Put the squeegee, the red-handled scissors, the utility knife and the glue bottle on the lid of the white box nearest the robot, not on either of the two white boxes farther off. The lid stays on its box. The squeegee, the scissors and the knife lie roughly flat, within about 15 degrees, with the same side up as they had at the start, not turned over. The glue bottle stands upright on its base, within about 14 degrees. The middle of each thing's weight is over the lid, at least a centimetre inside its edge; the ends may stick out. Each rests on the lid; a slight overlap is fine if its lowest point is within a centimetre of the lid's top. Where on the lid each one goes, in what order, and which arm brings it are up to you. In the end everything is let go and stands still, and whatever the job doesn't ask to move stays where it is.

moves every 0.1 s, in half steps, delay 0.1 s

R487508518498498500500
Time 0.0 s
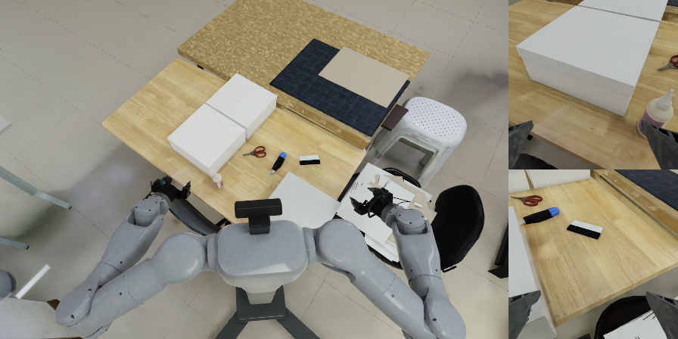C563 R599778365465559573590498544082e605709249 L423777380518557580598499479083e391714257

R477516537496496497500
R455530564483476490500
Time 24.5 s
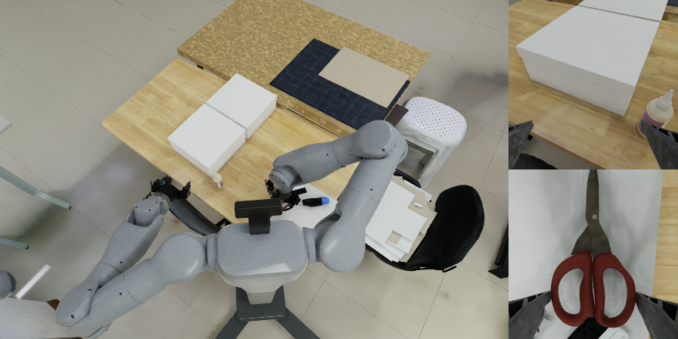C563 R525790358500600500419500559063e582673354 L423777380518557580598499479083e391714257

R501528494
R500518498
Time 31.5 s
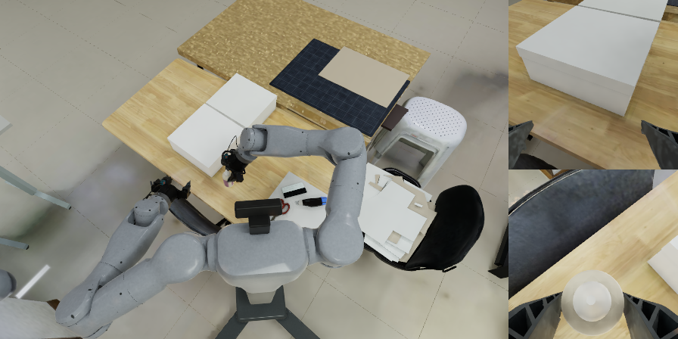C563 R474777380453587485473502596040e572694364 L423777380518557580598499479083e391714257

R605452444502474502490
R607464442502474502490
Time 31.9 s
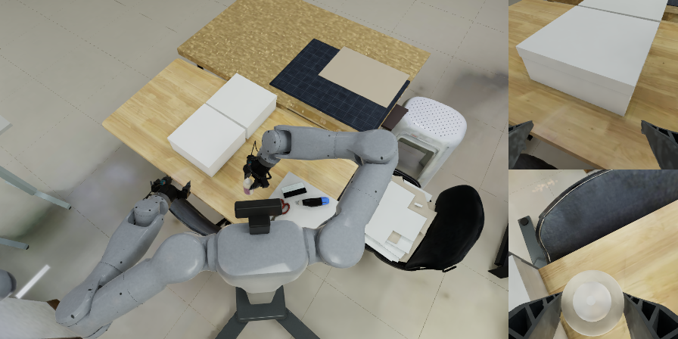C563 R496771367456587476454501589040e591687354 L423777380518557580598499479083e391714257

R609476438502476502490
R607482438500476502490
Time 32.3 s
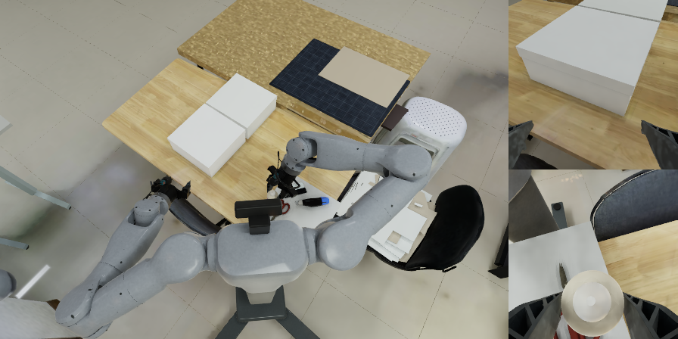C563 R519768353462587468437501578040e607687338 L423777380518557580598499479083e391714257

R602506437502484502490
R578526450500490502490
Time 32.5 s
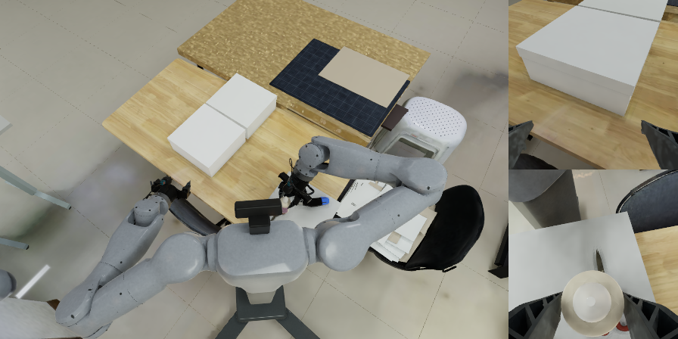C563 R530770346465587465431501573040e613690329 L423777380518557580598499479083e391714257

R555538465
R529542480500500502490
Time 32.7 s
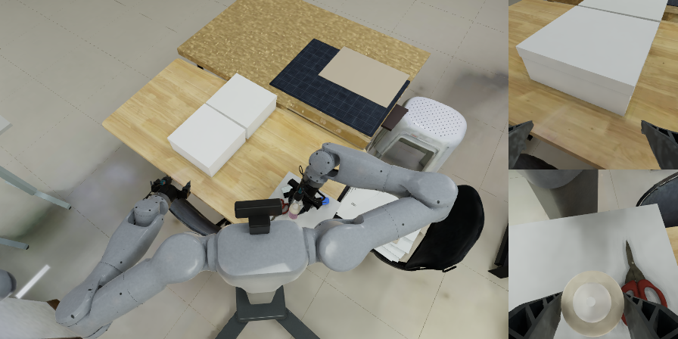C563 R536774343465587465430501571040e617693322 L423777380518557580598499479083e391714257

R510540489
R500528498
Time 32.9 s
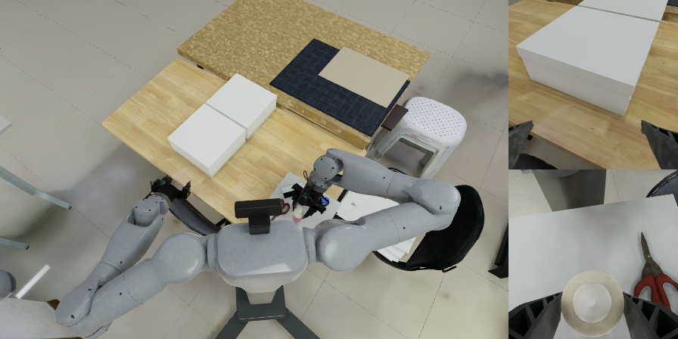C563 R537778341465587465430500572040e618695320 L423777380518557580598499479083e391714257

R500518500
R500508502
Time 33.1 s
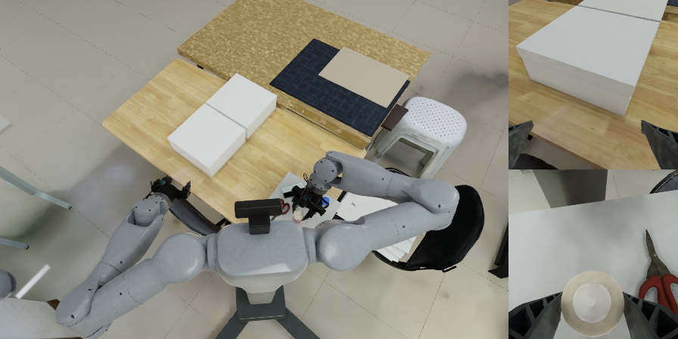C563 R537780341465587465430500572040e618695321 L423777380518557580598499479083e391714257

hold
R499500504
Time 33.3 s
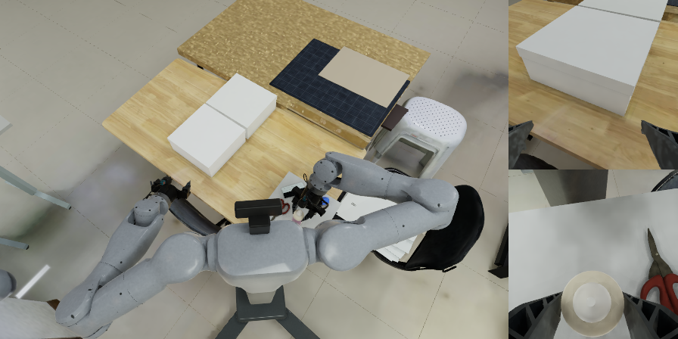C563 R538780341465587465430501572040e618695321 L423777380518557580598499479083e391714257

R499500504
R499500504
R497498504
R497498504
R499498504
R499498504
R499500504
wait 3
R497498504500500500522
R497498504500498500522
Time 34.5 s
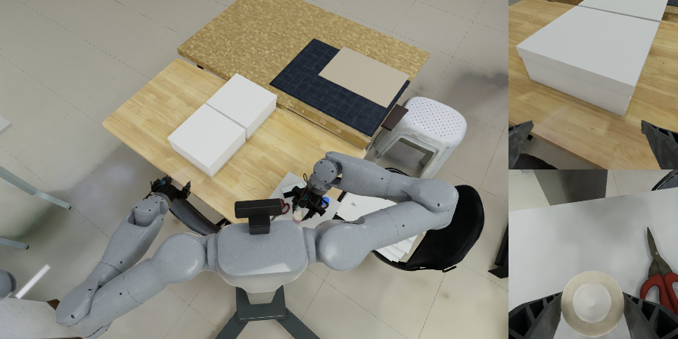C563 R538780341465587465430501572042e618695321 L423777380518557580598499479083e391714257

R505482509500498500519
R512468514
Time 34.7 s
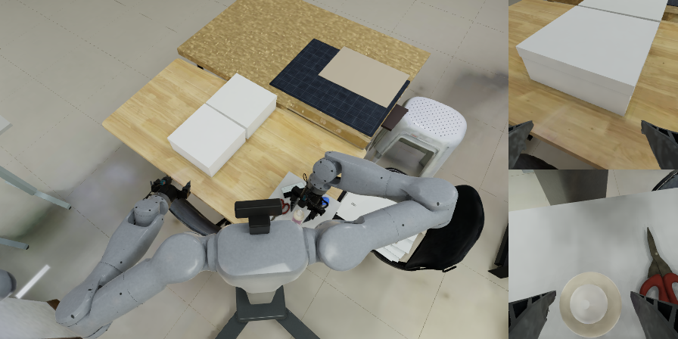C563 R538779341465586463429502571061e618695321 L423777380518557580598499479083e391714257

R517462521504502503500
R519462521503504505500
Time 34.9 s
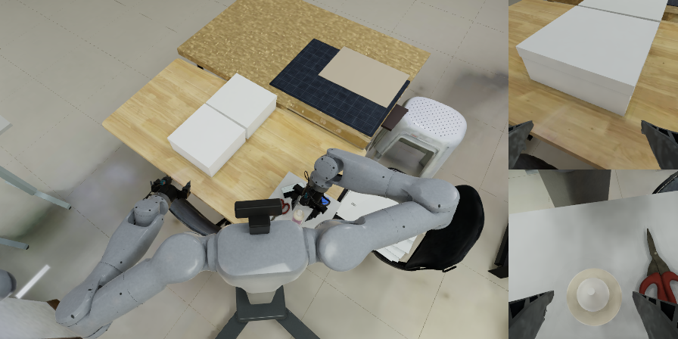C563 R540776342465586464429501570061e619695319 L423777380518557580598499479083e391714257

R542466514513512512500
R567472509522518519500
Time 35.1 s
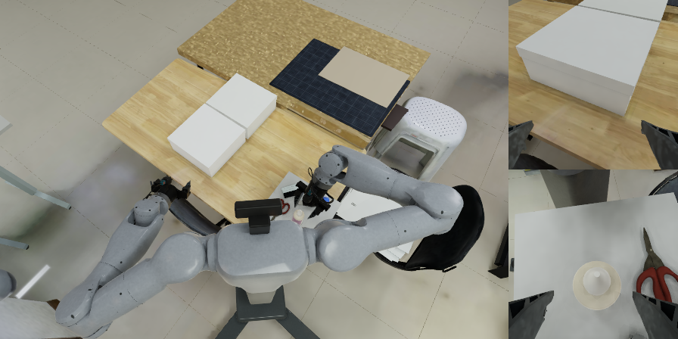C563 R544773344463587467430497572061e621700310 L423777380518557580598499479083e391714257

R577474500524524528500
R579478501526526530500
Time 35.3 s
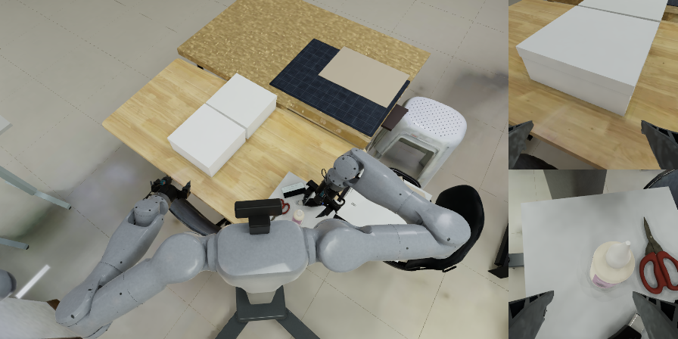C563 R552770343454586476435486575061e621710294 L423777380518557580598499479083e391714257

R561486500519520521500
R542492500509514509500e486502438
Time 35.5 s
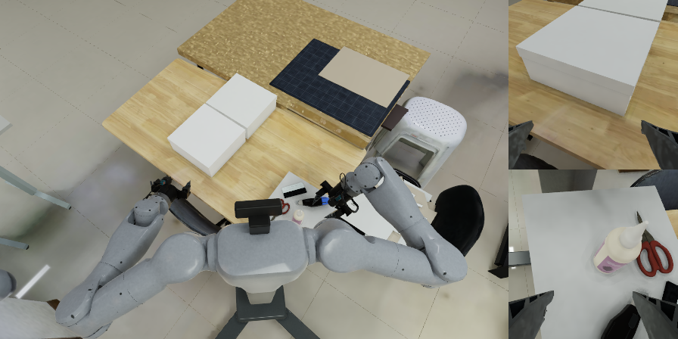C563 R559769343446583486442475578061e619716281 L423777380518557580598499479083e391714257

R520496499504506503500e499478478
R509502495
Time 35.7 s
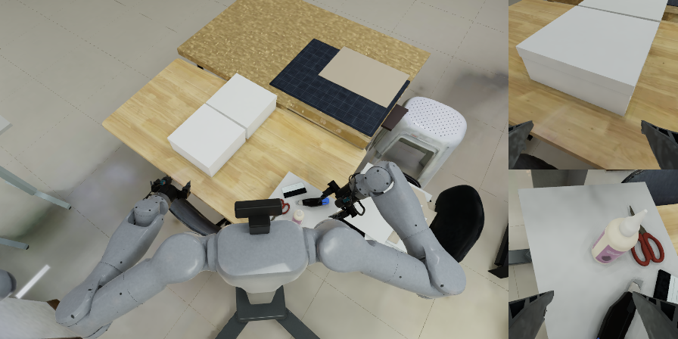C563 R561768343445582489444473579061e618717277 L423777380518557580598499479083e391714257

hold
hold
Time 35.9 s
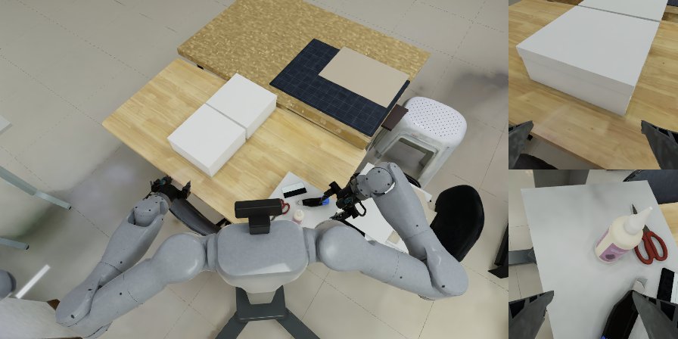C563 R561768343445582488444474579061e619716277 L423777380518557580598499479083e391714257

hold
hold
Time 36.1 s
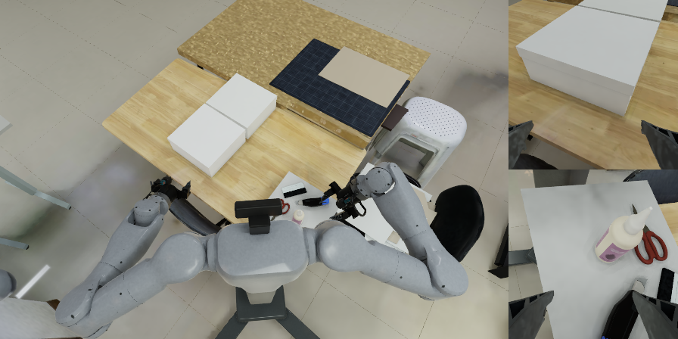C563 R561768343445582488444474579061e619716277 L423777380518557580598499479083e391714257

hold
hold
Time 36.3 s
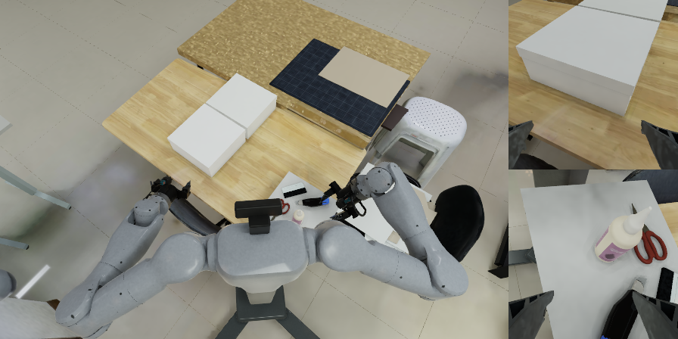C563 R561768343445582489444473579061e619716277 L423777380518557580598499479083e391714257

hold
hold
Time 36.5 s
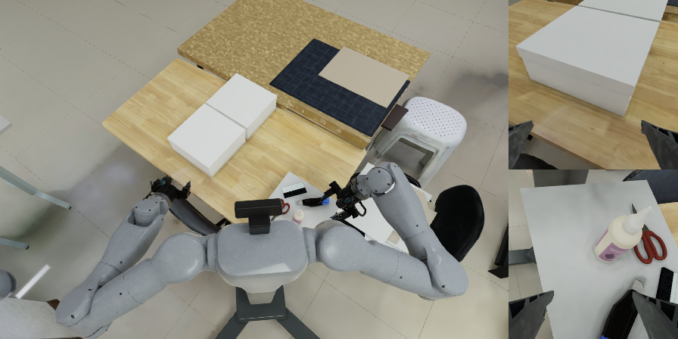C563 R561768343445582489444473579061e619716277 L423777380518557580598499479083e391714257

hold
hold
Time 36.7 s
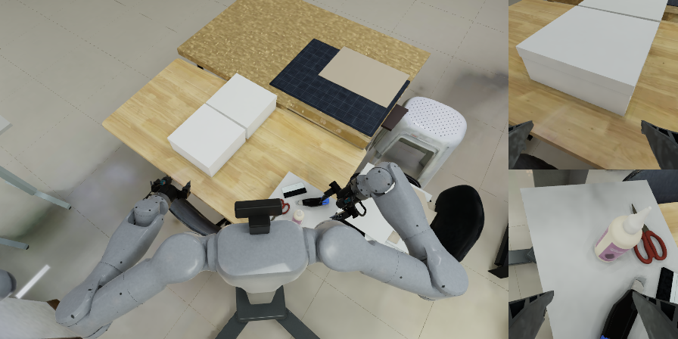C563 R561768343445582489444473579061e619716277 L423777380518557580598499479083e391714257

hold
hold
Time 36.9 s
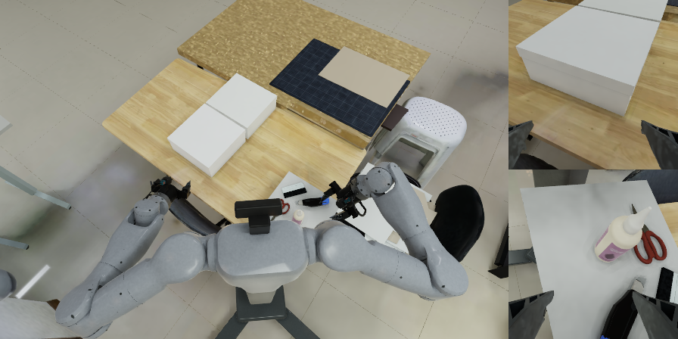C563 R561768343445582489444473579061e619716277 L423777380518557580598499479083e391714257

hold
hold
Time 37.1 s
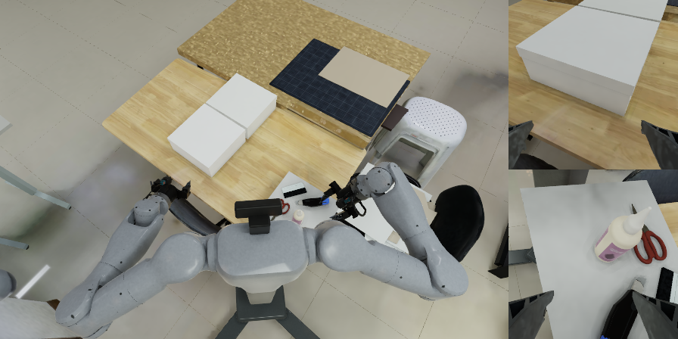C563 R561768343445582489444473579061e619716277 L423777380518557580598499479083e391714257

done
